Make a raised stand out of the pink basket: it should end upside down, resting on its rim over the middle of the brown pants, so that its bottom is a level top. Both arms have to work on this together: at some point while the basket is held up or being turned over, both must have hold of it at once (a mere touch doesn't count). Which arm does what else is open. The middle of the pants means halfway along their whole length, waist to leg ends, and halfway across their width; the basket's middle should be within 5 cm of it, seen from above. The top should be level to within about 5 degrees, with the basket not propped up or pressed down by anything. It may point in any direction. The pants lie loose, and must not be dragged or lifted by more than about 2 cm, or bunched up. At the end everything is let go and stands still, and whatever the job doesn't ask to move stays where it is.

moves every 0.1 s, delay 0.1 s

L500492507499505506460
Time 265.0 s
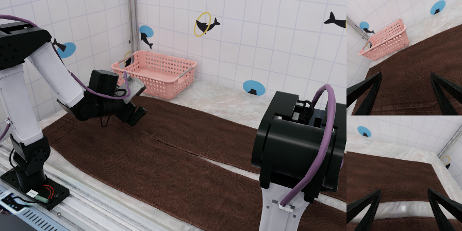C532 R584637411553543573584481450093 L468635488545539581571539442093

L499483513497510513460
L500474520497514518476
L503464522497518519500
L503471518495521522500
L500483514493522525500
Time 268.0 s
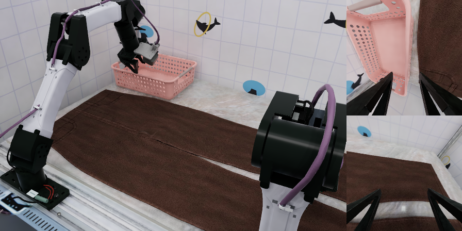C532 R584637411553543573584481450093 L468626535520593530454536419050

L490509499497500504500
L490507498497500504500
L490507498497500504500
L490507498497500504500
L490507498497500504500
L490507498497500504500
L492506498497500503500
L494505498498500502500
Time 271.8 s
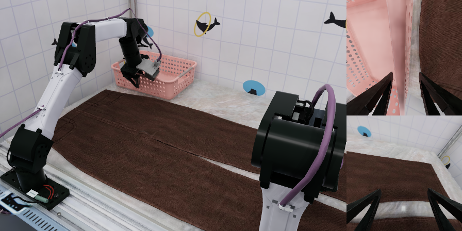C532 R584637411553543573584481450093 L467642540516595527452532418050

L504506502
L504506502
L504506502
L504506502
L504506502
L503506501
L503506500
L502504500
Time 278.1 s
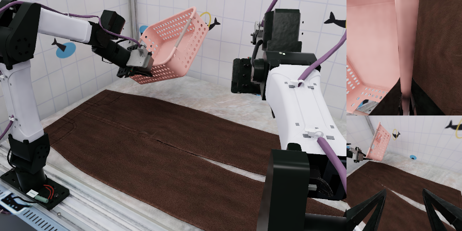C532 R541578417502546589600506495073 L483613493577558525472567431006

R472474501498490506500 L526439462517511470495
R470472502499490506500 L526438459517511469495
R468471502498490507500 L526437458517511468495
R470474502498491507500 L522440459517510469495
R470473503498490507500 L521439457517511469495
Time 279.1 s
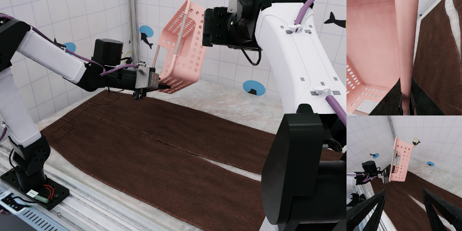C532 R522556423479545587597517515073 L498609465597522515491580441006

R479487504499495504500 L505441473515503476495
R485490502499496503500 L502445480514501478495
R488494503499497503500 L499448484513500480495
R489495504499498502500 L498450485512500481495
R489496505499498502500 L498452485512500482495
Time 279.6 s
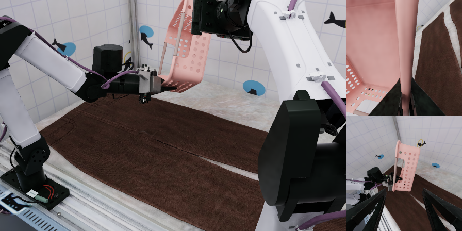C532 R517553425475545586596519519073 L501606458598512512497583444006

R490496505 L498453485511500483495
R492496505 L497454485511500483495
R493495505 L497454485511500483495
R494495505 L496454487510500483495
R496495503 L495454490510500484495
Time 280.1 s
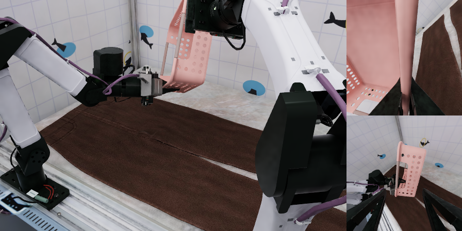C532 R514553428472546585596520521073 L502605455599509512499584446006

R498496501 L494454493510500484495
R499495500 L493456493510500485495
R499495500 L493456493510500485495
R499495500 L493457493509500486495
R499495500 L493457493509500486495
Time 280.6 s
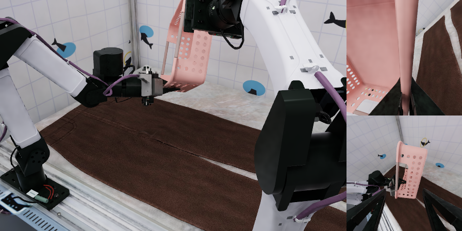C532 R513554428472546584596521521073 L503604455599508512500584446006

R499495500 L493457493509500486495
R499495500 L493457493509500486495
R499496500 L493458493509500486495
L494460493509500486495
L496468495508500489495
L498477496506500491495
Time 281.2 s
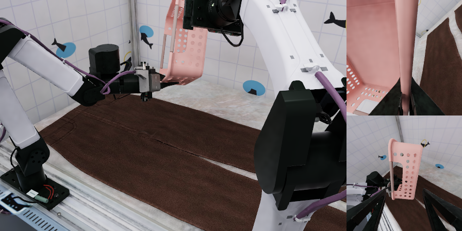C532 R513552428472545585596521520073 L502599454599502512505586449006

L497480497505500493495
L497481496505500493495
L497481497505500493495
L497481497505500493495
L498480497505500493495
L498480496505500493495
L498480497505500493495
L497480497505500493495
L497480497505500493495
L497480497505500493495
R501506511499499501500 L497480497505500493495
R502512521498498502500 L497481497505500493495
R502512521499498502500 L497480497505500493495
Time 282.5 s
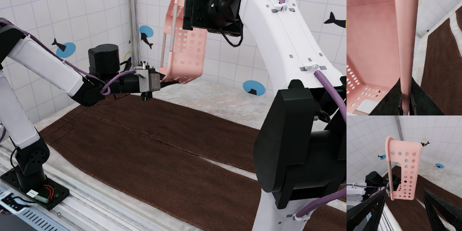C532 R513554430472547584596521520073 L502598454599501512505586450006

R500510522500498503500 L498482497504500493495
R499503519502498504500 L498483497504500494495
R498500520503497504500 L498485498504500494495
R498501519503498504500 L498486498503500495495
R498498517504498504500 L498486498503500495495
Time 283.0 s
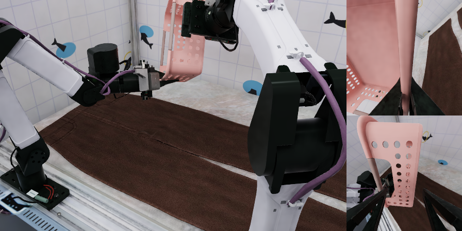C532 R512561437471551581595523519073 L502597453599499512507587451006

R498494514504498504500 L498487498503500495495
R498493513504498504500 L498487498503500495495
R498495514504498503500 L498487498503500495495
R498496513504498503500 L498487498503500495495
R497495513504498503500 L498487498503500495495
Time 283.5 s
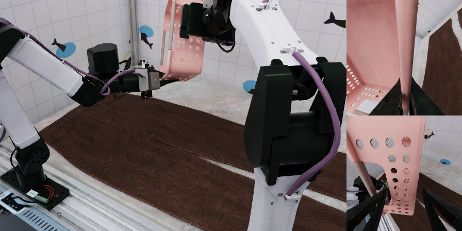C532 R511563440470551580595525519073 L502597453599499512507587451006

R498493510504498503500 L498488498503500496495
R498492508504498503500 L498490498502500497495
R499491505504498503500 L499494499
R500491505504498503500 L500496499
R500492505504499502500 L500497499
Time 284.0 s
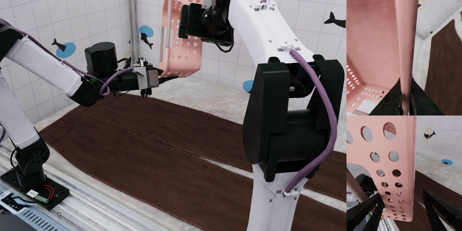C532 R511563441469551580594526520073 L501595453599496513510587453006

R500492505504498502500 L500497499
R501492505504499502500 L500497499
R501492505504499502500 L500497499
R501492505504499502500 L500497499
R501492505504499502500 L500497499
R501492505504499502500 L500497499
R501493505504499502500 L500498499
R501495504503499501500
R502497503
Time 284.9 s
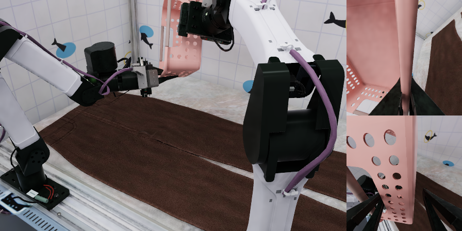C532 R510561442467548581594527522073 L501594453599495513510587453006

R502499502
R502500502
R502500501
R502500501
R502500501
R502500501
R502500501
R502500501
R502500501
R502500501
R501499499500501500460
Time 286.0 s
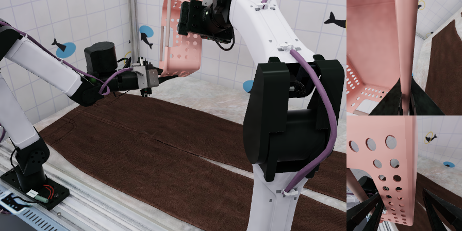C532 R510561442466548581593527523073 L501594453599495513510587453006

R499498497500501500460
R502498496500503499460
R501497493500503499460
R499496492500503499460
R500496492500503499460
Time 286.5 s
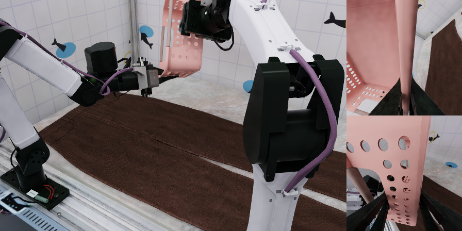C532 R509561442464547581593528525055 L501594453599495513510587453006

R501496492
R502496492500503499490
R501496492
R501496492
R501496492
R502496492
R502496492
R502496493
R501496492
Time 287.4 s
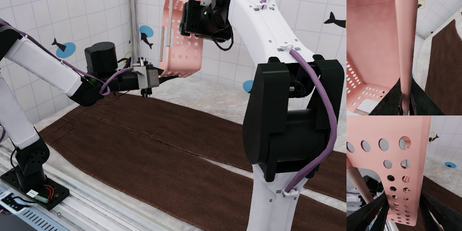C532 R509561442465547581593527524054 L501594453599495513510587452006

R501496492
R502496492
R502496492
R502496492 L501502498501501500540
R501496492 L501506496501501500540
R499496492500501500460 L502514495499500501540
R498493493501500500460 L503526495497500504534
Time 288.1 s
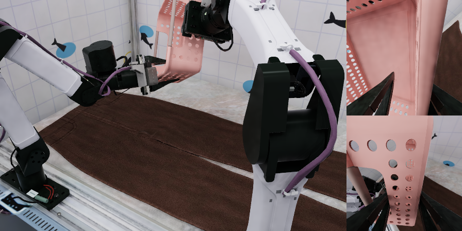C532 R510562442467549581594527521050 L501590452599489512515589457051

R498493493501500500460 L500532495495499506527
R498491493502499500460 L497539498494499509510
R498498489504499495490 L483540502492498511500
R497505484505498490490 L471537504492498511500
R497506482505498489490 L470532505493499510500
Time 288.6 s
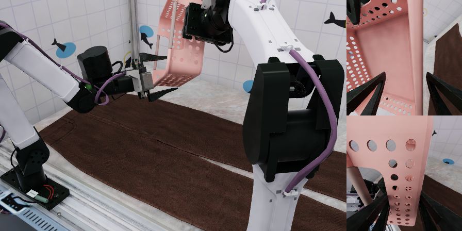C532 R510566440469553579595526519050 L496592449598485510518589459077

R496500482509497485490 L468529511493497510500
R499502481510496481460 L467527517492495510500
R504508481508498479460 L467530521490494510500
R505513481506499477460 L467531526488489510500
R509521481505500474460 L468530531486484510500
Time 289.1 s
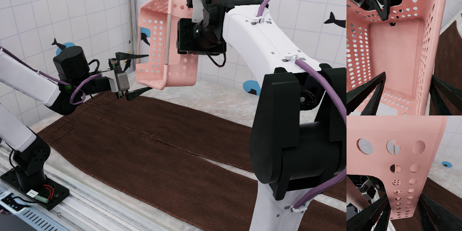C532 R506568435470549582595512527045 L482591451598484512519591464078

R511525482502500475460 L470528532486483509500
R513528482501501473490 L470525537486480507500
R513530482500501472490 L469524543486478507500
R514535481497502472490 L471524542486478506500
R508525482499500475490 L471527543484478506500
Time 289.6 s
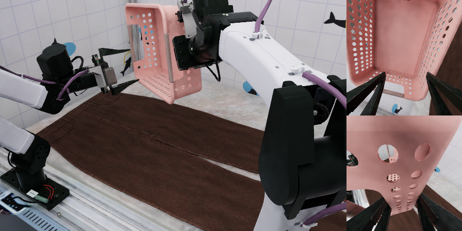C532 R508578431483554583595487528044 L470588461594482530527592471078

R503505483505498477490 L472531546481478506500
R502493485508498481490 L474533546480479506500
R503493485510498479490 L474531547481480506500
R504497485510498477490 L474527549482482505500
R504503486511498475490 L480526541483486504500
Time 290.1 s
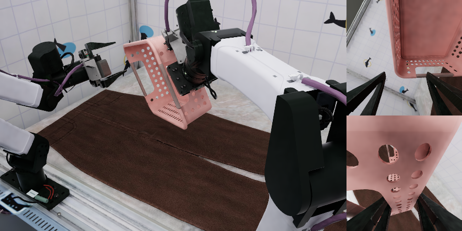C532 R508586425494558581587463532044 L460587472586483549533591475078

R503504489512498474490 L489527530483490504500
R504503492513498474490 L496528519484494503500
R503504492513497474490 L496525516485495503500
R503507494514498474490 L496525515485495503500
R504507495515499475490 L496525515485495503500
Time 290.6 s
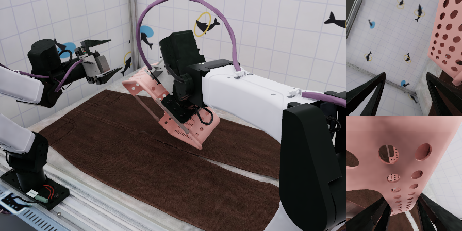C532 R508599420508554584565433536044 L458588476584485552533591474078

R505508496516499475490 L497525515485495503500
R506513496514500475490 L497525515485495503500
R507522495512500473490 L496525515485495503500
R508530494509501472490 L496525515485495503500
R508524495506502478490 L496525515485495503500
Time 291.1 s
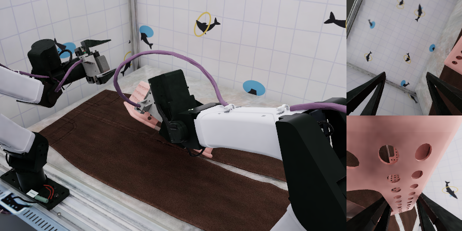C532 R507606419515537591545415527044 L458588476584485552533591474078

R509531495503502478490 L496525515485495503500
R509539494501502477490 L497525515485495503500
R509541493500502478490 L497524515485495503500
R508543492498501478490 L498523512486496503500
R509543491495501480490 L498522511487496503500
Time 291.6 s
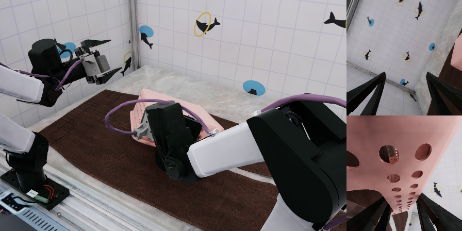C532 R507613419521524595530406517044 L457589477583486554533590473078

R509544490493501481490 L498521510488497502500
R509544489492501482490 L498521509488497502500
R509543488491501483490 L499520509489497502500
R509542487489501484490 L499520509489497502500
R510541487488501485490 L499520509489497502500
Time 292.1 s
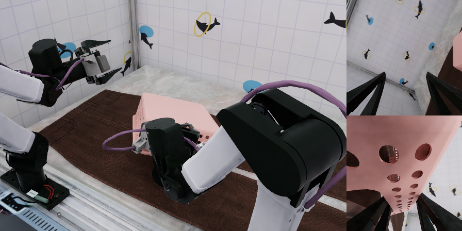C532 R507618419523516596523403511044 L457590478583487555533590472078

R510543487487502485490 L499519508489497502500
R511545487487502485490 L499519508489498502500
R511546487486502485490 L499519507489498502500
R511545486486501486490 L499519507489498502500
R511543486485501486490 L499519507489498502500
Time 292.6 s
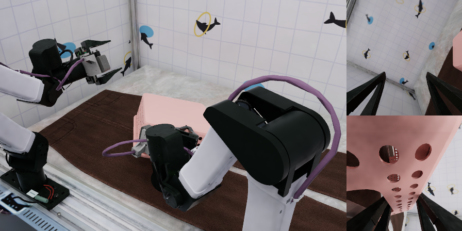C532 R507619420524513596522403508044 L457590478582487555533590472078

R511542485485501486490 L499519507489498502500
R510541486484501486490 L499519507489498502500
R510541486484501486490 L499518507490498502500
R510541486484501486490 L499516506491498502500
R511541486484501486490 L499512504493499501500
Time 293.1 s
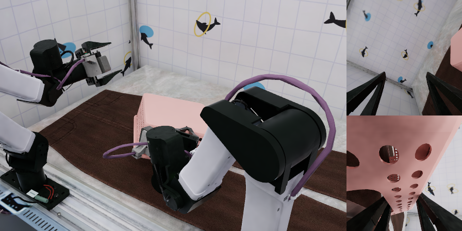C532 R507620420524513596523403507044 L457592479582491557532589468078

R511541486484501486490 L500509503495499501500
R510541486484501486490 L500507502496499501500
R510541486484501486490 L500507502496500501500
R510541486484501486490 L500507502496500501500
R510541486484501486490 L501506501496500501500
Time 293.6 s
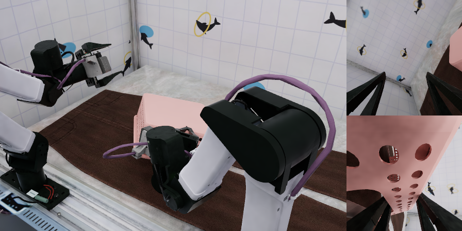C532 R507620420524513596523403507044 L457593479581491558533589467078

R510541486484501486490 L501506501496500501500
R511540487484501486490 L501506501496500501500
R511538488484501486490 L501506501497500501500
R511537489484501486490 L501505501497500501500
R510537489483501485490 L501505500
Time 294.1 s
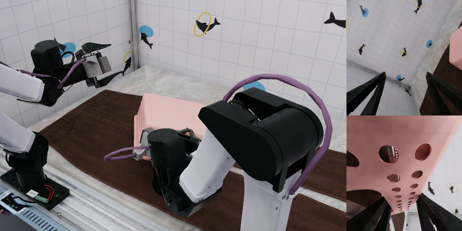C532 R507620419524512596523403506044 L457593479581492558533588466078

R509537489483501485490 L501505500497500501500
R509536489483501485490 L501505500497500501500
R510536489483501485490 L501505500
R510536490483501485490 L501505500
R510536489483501486490 L501504500
R509536489483501486490 L501504500
R509536489483501486490 L501504500
R510536489483501486490 L501504500
R510536490483501486490 L501504500
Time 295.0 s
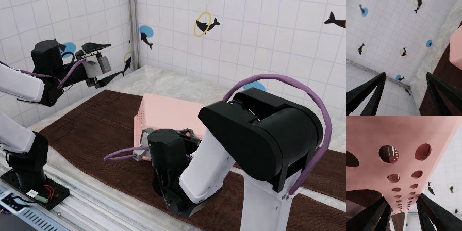C532 R507621419524512596523403506044 L457594479581493558532588466078

R510536489483501486490 L501504500
R509536489483501486490 L501503499
R509536489483501486490
R509536489483501486490
R500500500500500500490 L500500500
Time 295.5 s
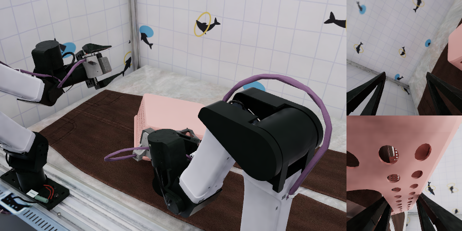C532 R507621419524512596523403506044 L457595480581494558532588464078

hold
hold
R500502500
R500502500
hold
